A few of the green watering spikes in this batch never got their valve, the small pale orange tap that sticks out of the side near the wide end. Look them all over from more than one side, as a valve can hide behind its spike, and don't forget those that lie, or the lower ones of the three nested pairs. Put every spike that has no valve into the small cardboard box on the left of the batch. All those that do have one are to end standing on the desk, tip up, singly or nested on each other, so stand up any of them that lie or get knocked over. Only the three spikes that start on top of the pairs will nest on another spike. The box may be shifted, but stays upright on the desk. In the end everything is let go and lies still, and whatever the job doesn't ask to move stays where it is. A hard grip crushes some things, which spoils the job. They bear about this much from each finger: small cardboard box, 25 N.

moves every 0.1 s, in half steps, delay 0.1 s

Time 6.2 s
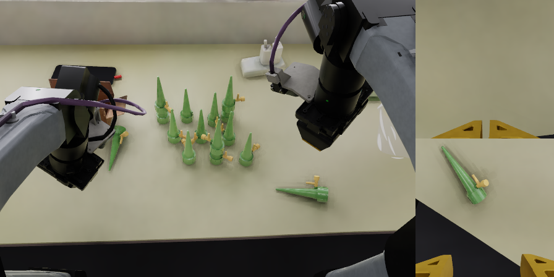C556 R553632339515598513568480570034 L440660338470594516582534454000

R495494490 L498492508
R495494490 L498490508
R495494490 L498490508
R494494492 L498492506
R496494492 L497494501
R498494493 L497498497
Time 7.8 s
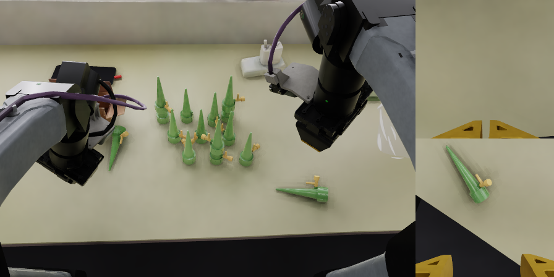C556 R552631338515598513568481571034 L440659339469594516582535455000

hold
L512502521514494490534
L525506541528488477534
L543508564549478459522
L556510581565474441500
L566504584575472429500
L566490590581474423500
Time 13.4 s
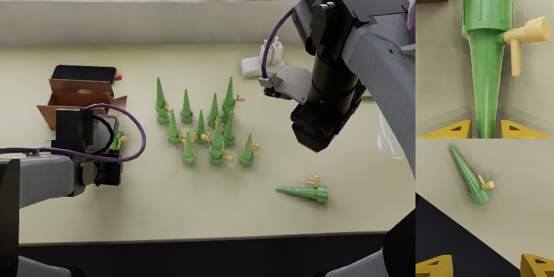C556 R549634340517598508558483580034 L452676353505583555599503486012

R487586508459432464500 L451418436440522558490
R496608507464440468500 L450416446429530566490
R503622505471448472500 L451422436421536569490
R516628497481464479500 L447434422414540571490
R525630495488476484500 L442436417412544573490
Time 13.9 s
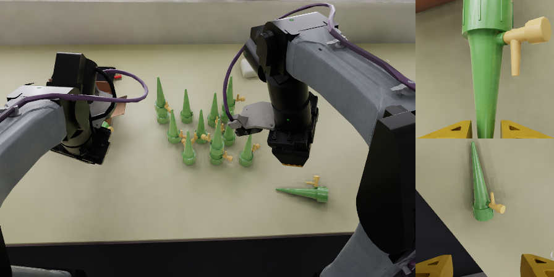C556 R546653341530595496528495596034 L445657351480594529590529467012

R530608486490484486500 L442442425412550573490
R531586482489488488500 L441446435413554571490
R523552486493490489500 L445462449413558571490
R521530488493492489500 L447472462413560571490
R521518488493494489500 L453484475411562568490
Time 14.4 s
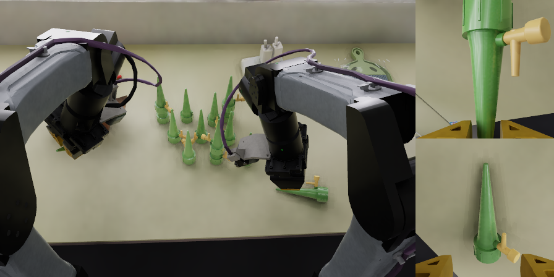C556 R548667340532595496523496597034 L439652348448585499560536428012

R522516484491496489500 L457488484410562566490
R523516480488496490500 L464494495416558559490
R522514478487496489500 L472500502422556555490
R519512481488496490500 L479510502439542541490
R515506486492496493500 L486520498454532532490
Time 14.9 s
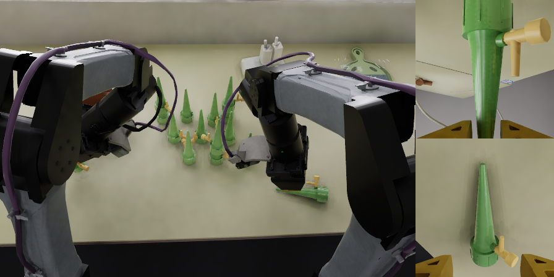C556 R549668340535594495521498598034 L436660349422562488525512404012

R510502488495498496500 L486514491466520521490
R505500491 L488512486474514515490
R502498494 L486504483477510512490
R501498496 L488498479479510512490
R501498496 L489492482480508510490
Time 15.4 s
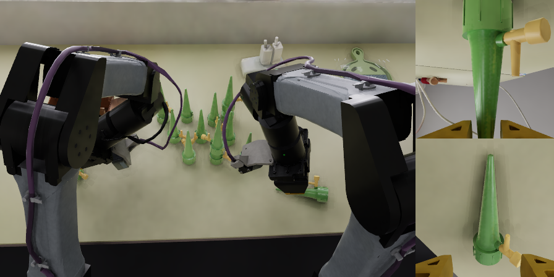C556 R550669339536593494520499598034 L435664350419557488519506402012

R499498496 L490492480482508511490
R499498496 L491492481482506509490
R499498496 L491492481482506509490
L493492483482506509490
L493492483483504507490
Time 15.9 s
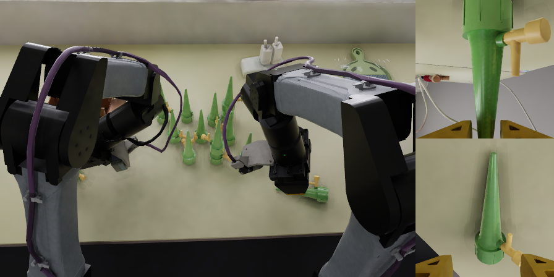C556 R551669338536593493520500598034 L434664350417555488517505402012

L495492484486502504490
L495492488491502503490
L498492493
L499494497
L500496500
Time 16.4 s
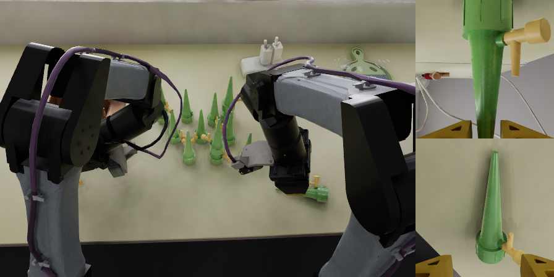C556 R551669338536593493520500598034 L434663348416552486516499401012

hold
hold
hold
L500498500503500499530
L500498500503500499530
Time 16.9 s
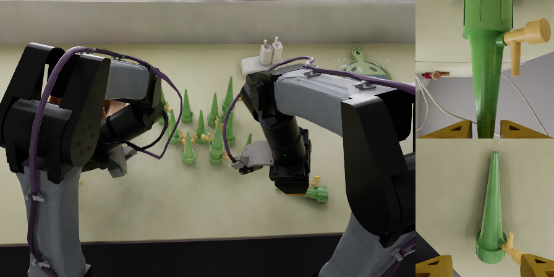C556 R551669338536593493520500598034 L434663348416552486515498401017

L500498500503498499524
hold
hold
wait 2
R501520509504500501500
R503540516508500502500
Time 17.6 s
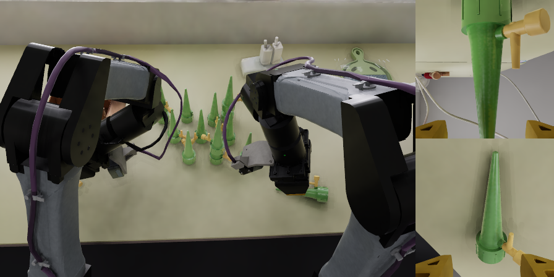C556 R551669338537593492520500598034 L434663348416552486515498401041

R508556515506500502500
R512566516
R512560514504500501500
R511552512500500500500
R505534516
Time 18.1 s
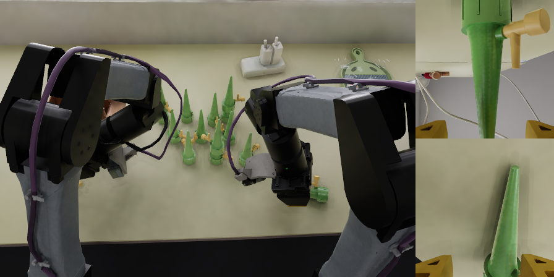C556 R553677336536593491521501598034 L434663348416552486515498401041

R502524520
R501516515
R502516513
R503516511
R503516511
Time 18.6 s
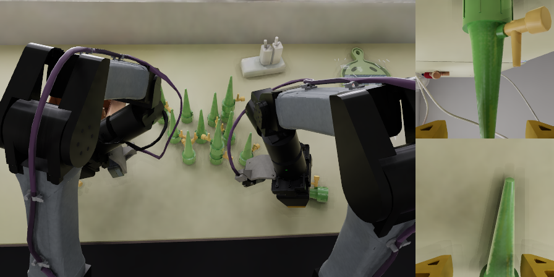C556 R553679337536593492521500598034 L434663348416552486515499401041

R501512509
R502506507
R501502504
hold
hold
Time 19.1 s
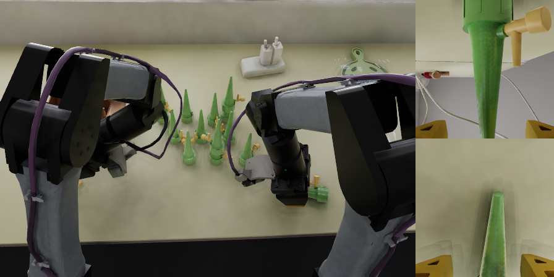C556 R553681338536593493521500598034 L434663348416552486516499401041

hold
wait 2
R502500501501500498466
R502498501501500498466
R502498501501500498484
R501500498500500500484
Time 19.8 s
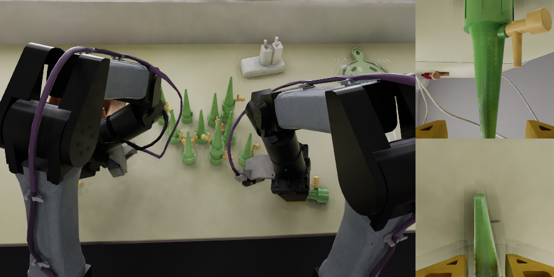C556 R553681338536593493521500598017 L434663348416552486516499401041

R501500498500500500484
R502474488494500498490 L506482500506500502500
R505450477490500499490 L511462497513498504500
R488422477495508515490 L524432497526496504500
R470398488504514533490 L536412499535498503500
R449398490518528562490 L553416504536490486500
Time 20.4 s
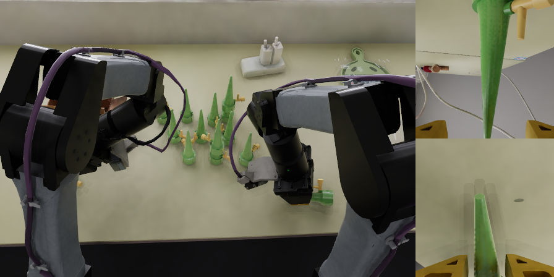C556 R554675336535593489523503597017 L437655349416553491517511402041

R435412479522536583490 L565428508532482470500
R423430471524538596490 L572454519523472447492
R413440470526534605490 L574472524512468430492
R403448494535528610490 L577482529505474418495
R400446529547524611490 L579486536501480412500
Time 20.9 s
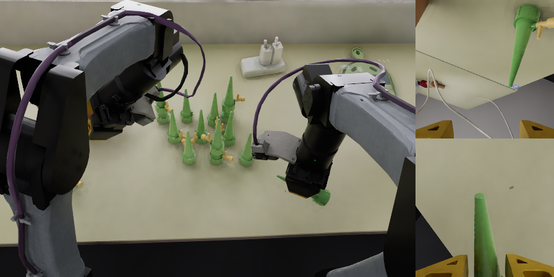C556 R546664331486599504546503589017 L452642358440580499537527411034

R407444569561518612490 L582492545499488410500
R417440595570512610490 L590496560504496407500
R435436607579502607490 L597504579510506409500
R449428614591496604490 L600512595514512408500
R470438589591490596490 L597512617524516411500
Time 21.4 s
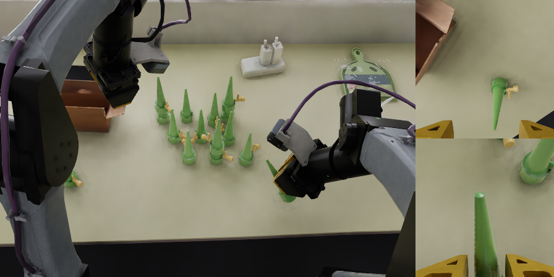C556 R537664341439571536557507582017 L463635366488599503553508416034

R485446560588484587490 L594504635534518412500
R492466533572484565490 L577510634538516428500
R494482519557486545490 L563518627539514443500
R488486511543486528490 L551542596527512462500
R489488507531488520490 L545562569517510474500
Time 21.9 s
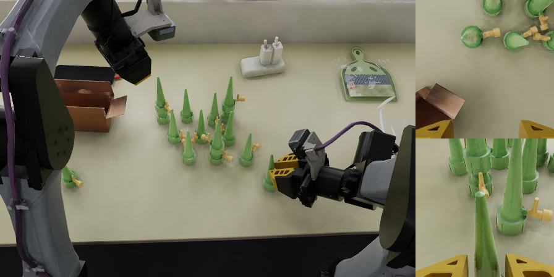C556 R536670346421535550556507583017 L472634379523596514552500414034

R492486506522492511490 L533564548509508484500
R494484505514494509490 L525556541508508488500
R495486503511496506490 L522538545509506490500
R497486503509496505490 L520532544511506491500
R496486501507496504490 L519532540509506490500
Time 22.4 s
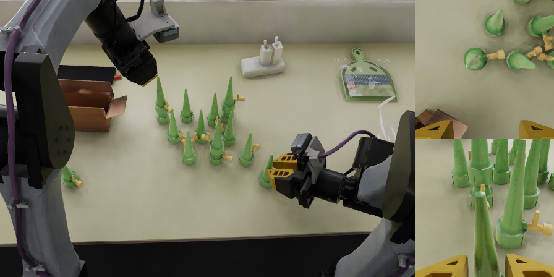C556 R535670347418527551553502585017 L474638382529595516551499414034

R496486501507496504490 L517532539509506492500
R496486501507496504490 L514530536509506492500
R496486501507496504490 L511518531508504494500
R496486499505496506490 L507502523509502497500
R496488499503496505490 L505492518509500499500
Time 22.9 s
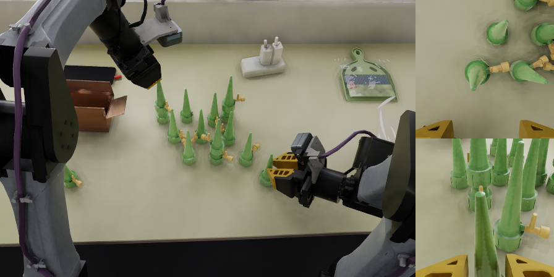C556 R535670347418526551553501585017 L476643385532594515548498412034

R496492499 L503492511506500500500
R498494499 L500494506
R500496500 L499496502
L498496499
L498496499
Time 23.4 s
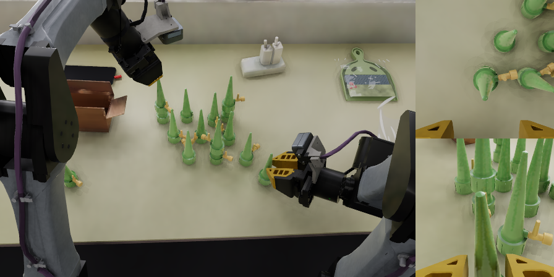C556 R534669347417524550552501586017 L476643387533593518548500412034

L498496499
L498496499
R501498504 L498496499
R503498505 L498496499
R503496505
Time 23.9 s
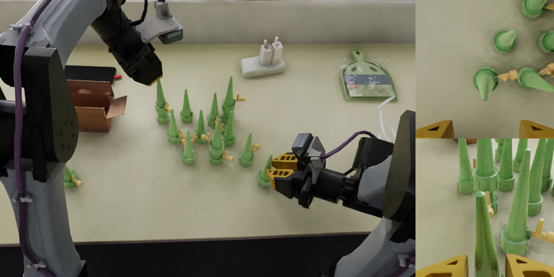C556 R534669346417524550552503586017 L476643387533593518548500412034

R503496505 L498496499
hold
hold
hold
hold
R500500500502502501526
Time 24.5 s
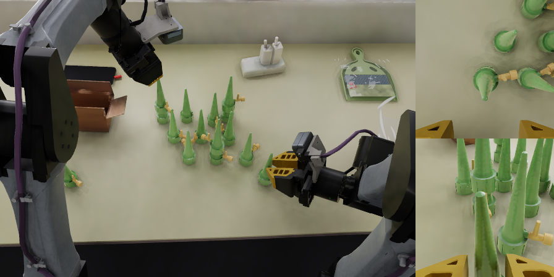C556 R534668347417524550552502586017 L476643387533593518548500412034

R500500500500502500526
R500500500503502499522
hold
hold
R499504496
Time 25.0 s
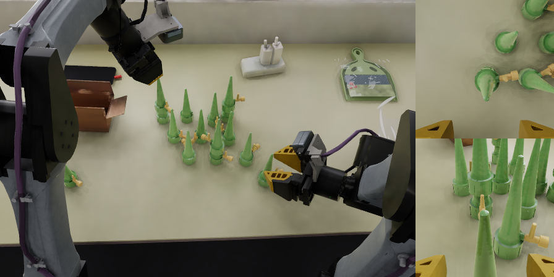C556 R534668347417524550552500586042 L476643387533593519548500412034

R499504496 L505516510504500499500
L511532518506500500500
L514552515
L514572509500498500500
L516570503496498501500
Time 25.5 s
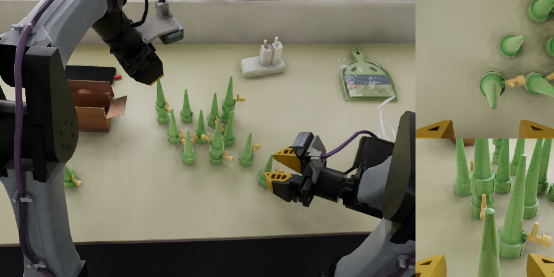C556 R534668347417524550552501585042 L477646388533592520548502412034

L516560503
L511544504
L506542500
L504534499
L504532499
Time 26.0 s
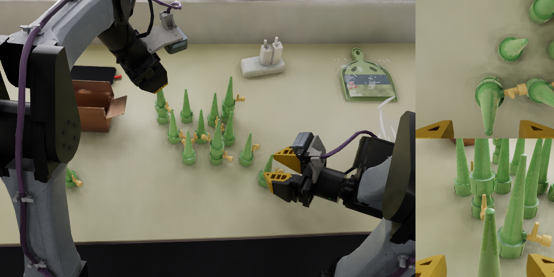C556 R534668347417524550552501585042 L478650389533592521548502412034

L503532497493498502500
L503532497493500502500
L504530495493500502500
L503522497
L501510498
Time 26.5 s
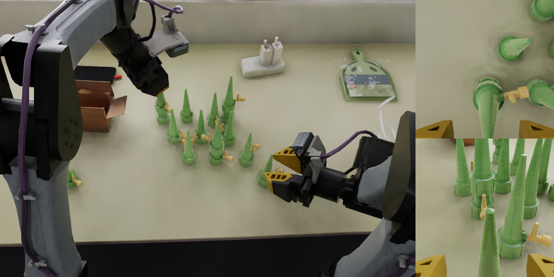C556 R534668347417524551552500585042 L479654388533593518548500412034

hold
hold
hold
hold
L500498500500500500466
L500498500500500500466
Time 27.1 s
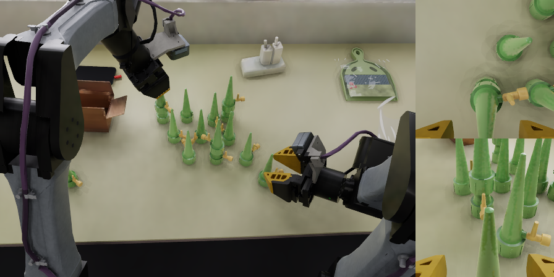C556 R534668347417524551552500585042 L479654388532593518548500412014

L500498500500500500486
L500498500500500500489
L500498500500500500489
L500498500500500500489
R496484492490500505500 L498488493498500499490
R493470483481500509500 L497478489496500501490
R493430487483500507500 L499454485494500500490
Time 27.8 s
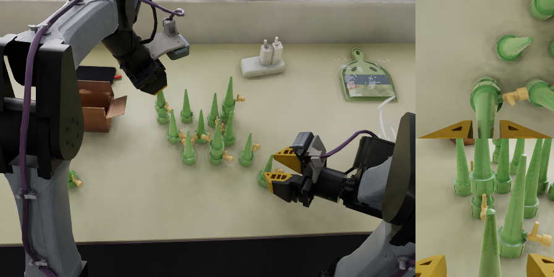C556 R534667346417524550552502585042 L479654388532593518548500412011

R497400495486500506500 L498428487
R502378513487500500500 L498406487494500500490
R505372523482502496500 L497404482491500501490
R503384543473502487492 L497406478489500501490
R500394561464504480492 L496412473487500500490
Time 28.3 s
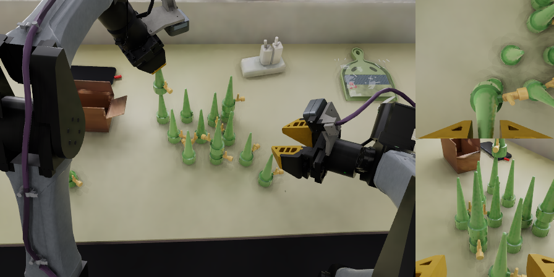C556 R536642350419527552554499584039 L479637391533592522548503412011

R490420591462502469500 L490440491489496501490
R483448612458504460500 L488462511494494500490
R473510626458504455500 L473514544494486500490
R466552626463506452500 L461552571494482500490
R454586611471506459500 L444586589496476501490
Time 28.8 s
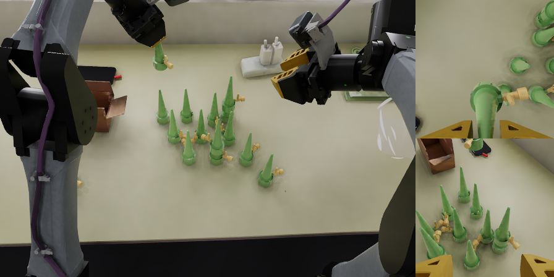C556 R533629373428553545552498585034 L479631398533591524551504414011

R448596603481506467500 L433602600500474500490
R452586571488504479500 L439604581504478499490
R458566552495502488500 L454600573511482499490
R475532538502502494500 L472588543509490499490
R483512533505502497500 L485572529509494499490
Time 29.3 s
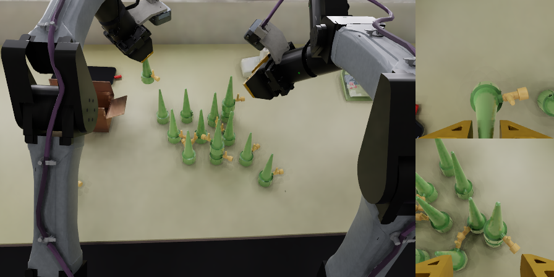C556 R525645382436568537552502585034 L469655409529593521561499421011

R488508525 L490548518507496498490
R486510523 L489528513506496500490
R485510520 L491502516509498499490
R485510520 L489494513509498499490
R486508517 L489494507506498500490
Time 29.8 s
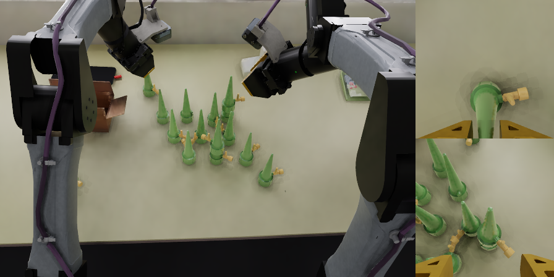C556 R524646384437568538553502585034 L469663410529593521562499421011

R491500514 L490494505
R498492512 L489494503
R499488508 L489494503
R501492504 L489494503
L491494503
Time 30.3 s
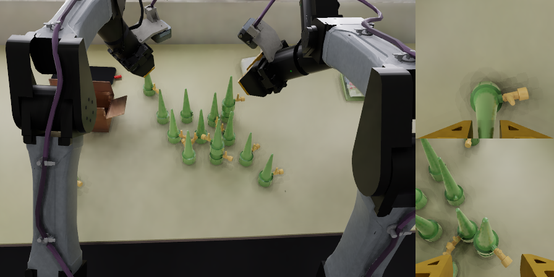C556 R523646386437568538553501585034 L469663410529593522562499421011

L491494501
L494494500
L496494499
L497494497
L499494497
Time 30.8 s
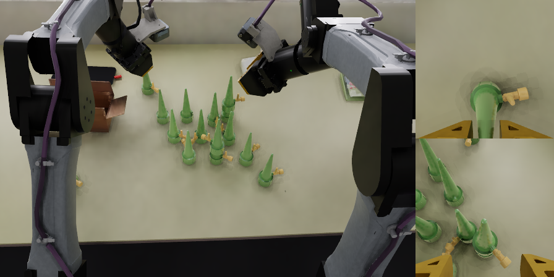C556 R523646386437567539553501585034 L468663411529593523562500422011

L499496497
L501496498
L501496498
L501496498
L501496498
L501496498
L501496498
L501496498
L501496498
L502496501
L502496501
L502496501
L502496501501500498531
L502496501501500498531
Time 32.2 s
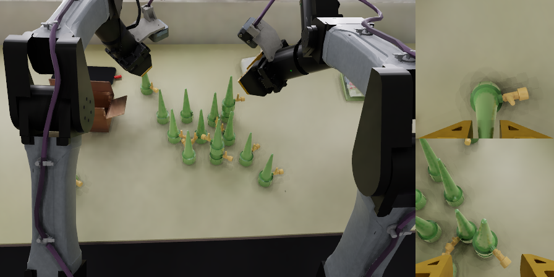C556 R523646386437567539553501585034 L468663411529593524563501422014

L502496501501500498524
L502496501
L504496501
L502496501
L502496501
R488512511502500501500 L502496501
R478524524504502499500 L502496501
R464540526 L502496501
R458558527500500500500 L502496501
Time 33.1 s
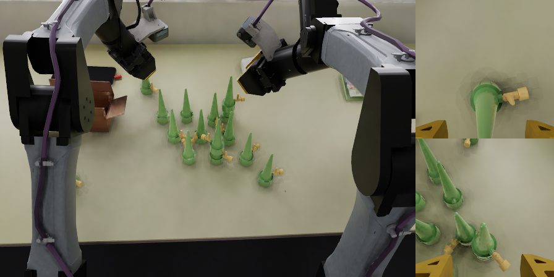C556 R521647387437567539552499585034 L468663411529593524563501422041

R465562518 L502496501
R475558513496502499500
R487542508
R491528508
R496524505
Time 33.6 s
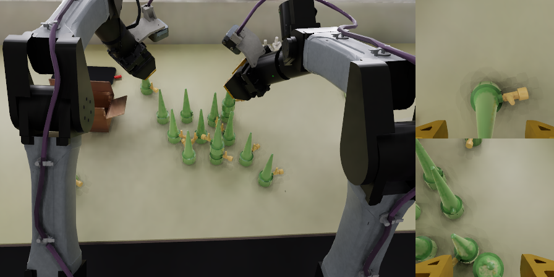C556 R516653389436567538551500586034 L468663411529593524563501422041

R497524503
R496526501
R496526501
R497522501
R497516501
